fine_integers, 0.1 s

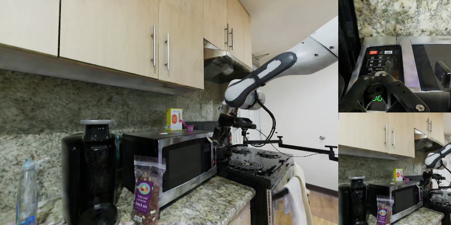R 482 -334 233, 32 -11 -94, 31 95 0, 66. Camera 365 438 373, 47 -88 5, -88 -48 -1
48214,-33420,23307,4365,27678,-782,6579

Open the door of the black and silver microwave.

49278,-33797,23156,4366,27602,-692,5196
